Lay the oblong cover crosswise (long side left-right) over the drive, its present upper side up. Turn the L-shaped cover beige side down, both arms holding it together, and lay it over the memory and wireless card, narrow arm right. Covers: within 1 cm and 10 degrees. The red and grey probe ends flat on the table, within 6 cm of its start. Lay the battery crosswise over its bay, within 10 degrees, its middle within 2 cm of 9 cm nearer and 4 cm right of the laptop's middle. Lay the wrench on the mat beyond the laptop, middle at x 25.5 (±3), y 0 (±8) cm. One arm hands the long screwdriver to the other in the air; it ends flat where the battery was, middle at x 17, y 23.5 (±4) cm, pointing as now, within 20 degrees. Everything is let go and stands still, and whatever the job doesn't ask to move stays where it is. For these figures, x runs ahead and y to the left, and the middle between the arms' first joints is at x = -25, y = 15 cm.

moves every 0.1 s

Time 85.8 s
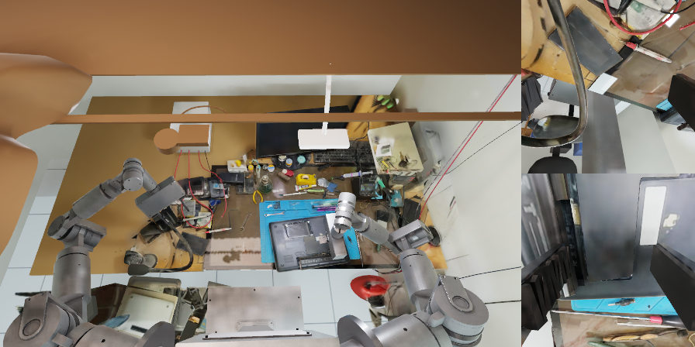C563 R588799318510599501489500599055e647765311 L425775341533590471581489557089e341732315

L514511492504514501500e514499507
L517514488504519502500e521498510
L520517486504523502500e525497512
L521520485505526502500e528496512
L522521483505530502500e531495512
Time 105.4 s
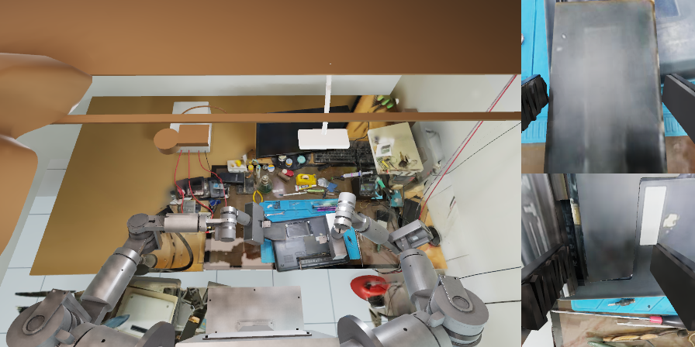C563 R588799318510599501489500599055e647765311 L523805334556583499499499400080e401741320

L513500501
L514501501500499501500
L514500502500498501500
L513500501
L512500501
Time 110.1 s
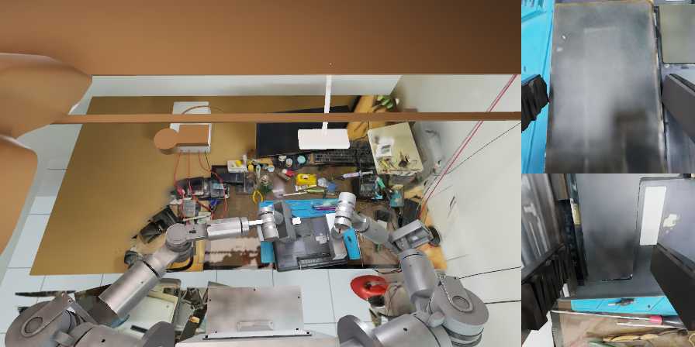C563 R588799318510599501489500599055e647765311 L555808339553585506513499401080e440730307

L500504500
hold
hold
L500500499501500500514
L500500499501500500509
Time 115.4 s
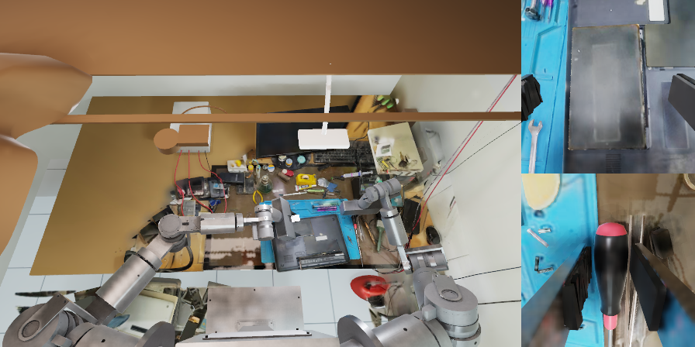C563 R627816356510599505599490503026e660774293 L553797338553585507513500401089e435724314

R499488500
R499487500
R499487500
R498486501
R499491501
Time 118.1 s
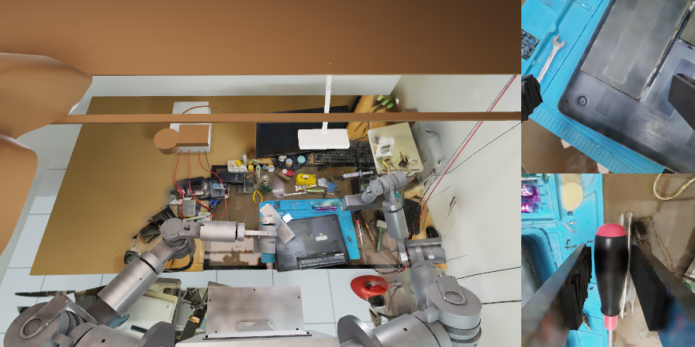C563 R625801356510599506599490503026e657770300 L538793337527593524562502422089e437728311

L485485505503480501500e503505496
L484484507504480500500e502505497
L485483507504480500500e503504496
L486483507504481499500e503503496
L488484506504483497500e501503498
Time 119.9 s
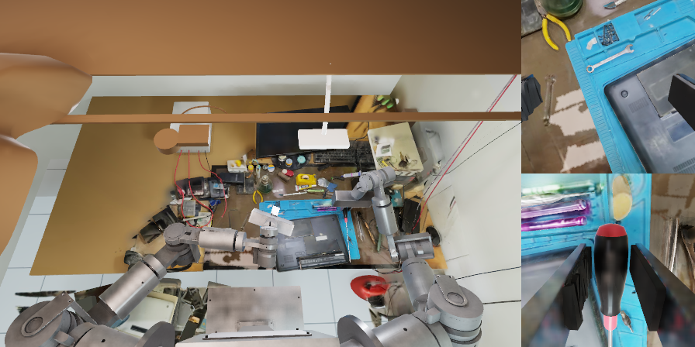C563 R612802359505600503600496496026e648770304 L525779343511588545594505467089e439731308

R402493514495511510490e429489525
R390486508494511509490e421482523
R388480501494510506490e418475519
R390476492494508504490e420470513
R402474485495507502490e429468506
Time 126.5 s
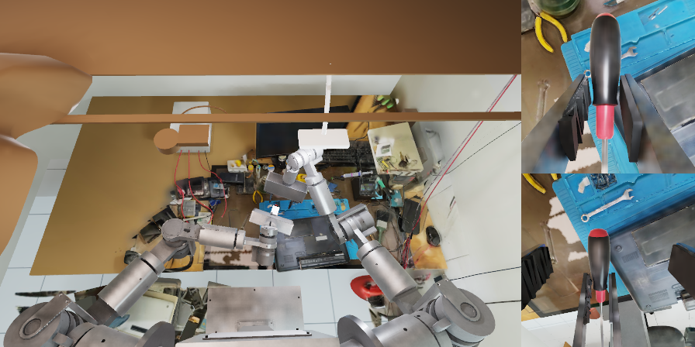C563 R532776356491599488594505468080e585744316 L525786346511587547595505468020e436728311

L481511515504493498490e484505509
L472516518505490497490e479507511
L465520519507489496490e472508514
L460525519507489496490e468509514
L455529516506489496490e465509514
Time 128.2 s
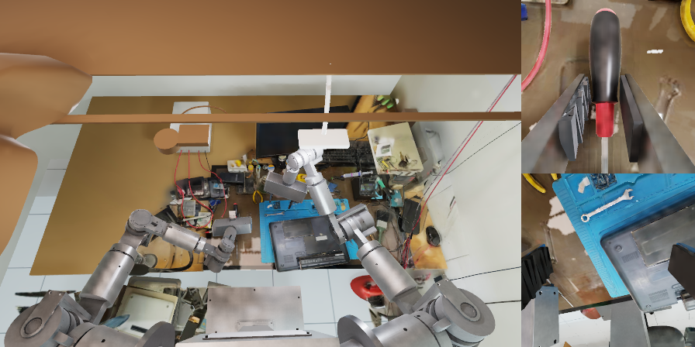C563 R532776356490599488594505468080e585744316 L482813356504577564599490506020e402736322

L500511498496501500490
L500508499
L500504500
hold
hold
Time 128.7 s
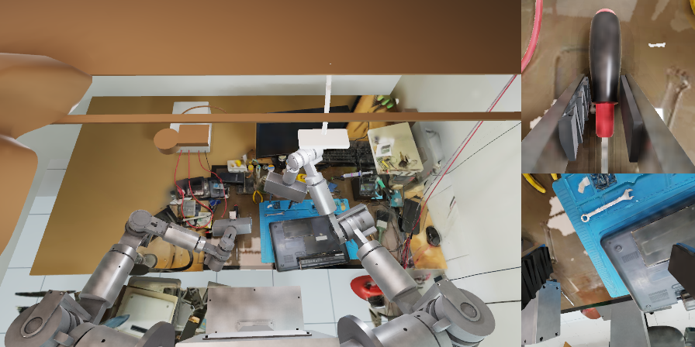C563 R532776356490599488594505468080e585744316 L482816356505579562599490506020e402737322

L500500500500500500514
L500500500500500500511
hold
hold
hold
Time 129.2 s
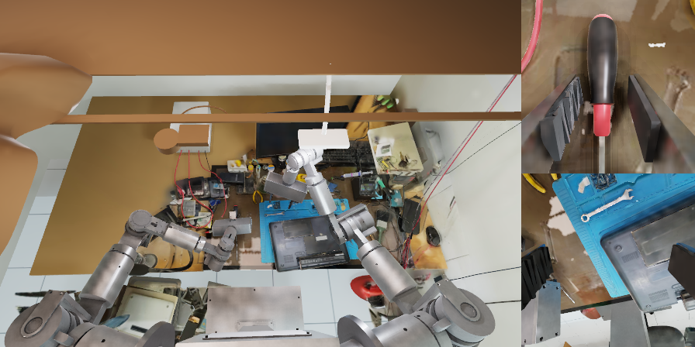C563 R532776356490599488594505468080e585744316 L482816356505579562599490506032e402737322

hold
L500494500500500500511
L499488500500500500511
L499486500
L499486499
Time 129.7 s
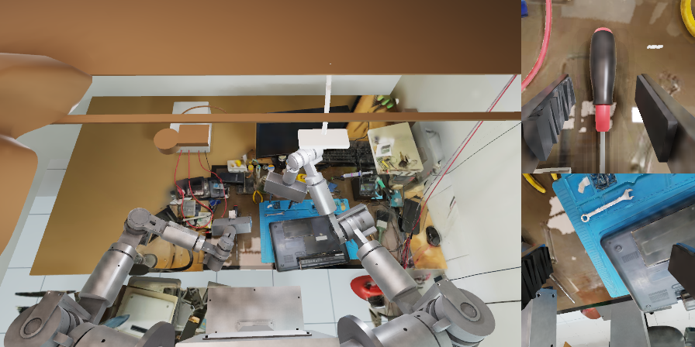C563 R532776356490599488594505468080e585744316 L482812355505579562599490506042e401735323

L500488499
L499488499500500500538
L498487498500500500538
L497487498500500500512
L497487497
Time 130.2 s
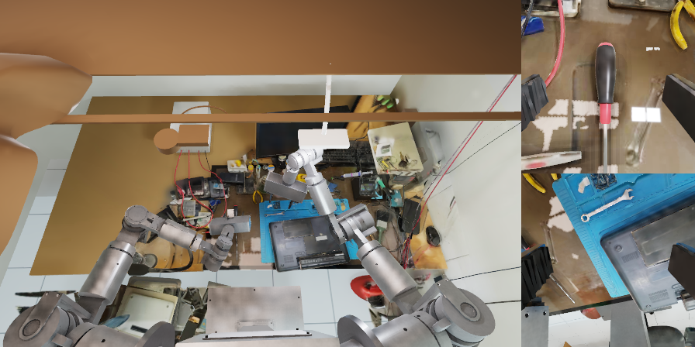C563 R532776356490599488594505468080e585744316 L481805354504579562599490506081e400732325

L498489498
L499494499
hold
hold
hold
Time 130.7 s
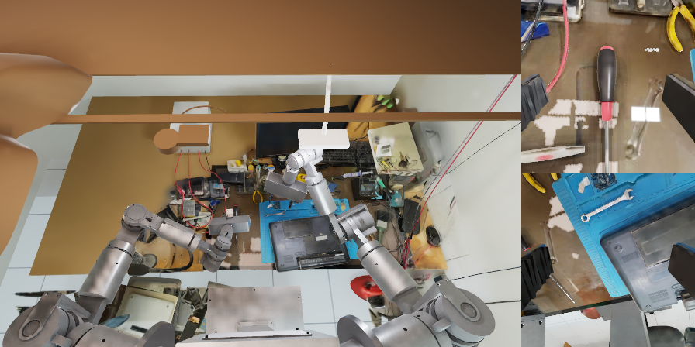C563 R532776356490599488594505468080e585744316 L481803353504579562599490506081e400731325

hold
hold
hold
hold
hold
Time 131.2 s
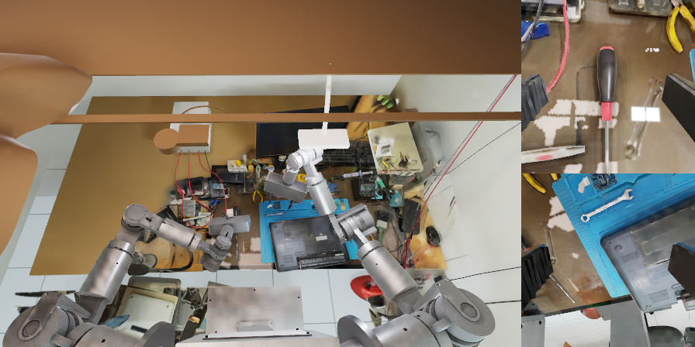C563 R532776356490599488594505468080e585744316 L481802353504579562599490506081e400731325

hold
hold
hold
hold
hold
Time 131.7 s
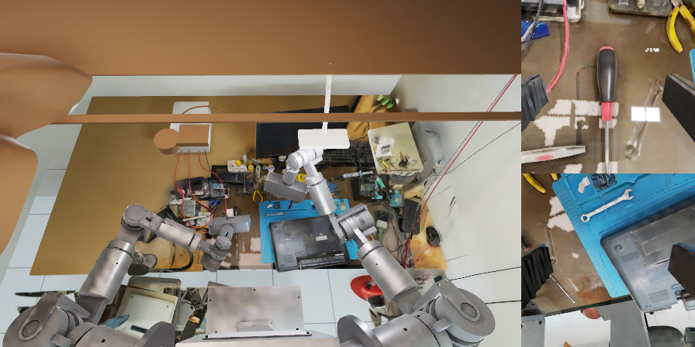C563 R532776356490599488594505468080e585744316 L481802353504579562599490506081e400731325

done
